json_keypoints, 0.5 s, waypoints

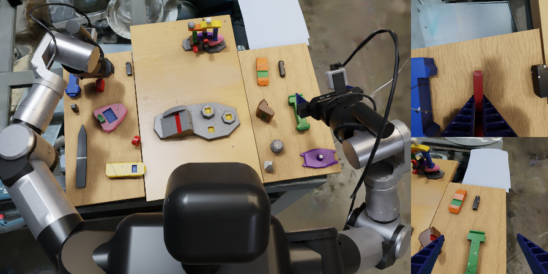R 439 -317 157, 79 21 -58, 28 -96 3, 103. L 569 303 15, 34 -1 -94, -2 -100 0, 12. Camera -9 -1 1063, 33 -2 -94, -2 -100 1
{"right": {"points": [344.7, -341.6, 226.4, 422.2, -257.5, 154.7, 456.3, -376.0, 158.9]}, "left": {"points": [528.8, 304.1, 128.2, 569.2, 287.0, 15.4, 569.8, 318.8, 15.3]}}

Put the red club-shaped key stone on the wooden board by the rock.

{"right": {"points": [338.8, -307.4, 240.2, 401.1, -227.1, 154.0, 452.3, -329.1, 173.9]}, "left": {"points": [521.0, 295.5, 150.1, 561.4, 282.6, 37.2, 561.7, 306.4, 37.1]}}
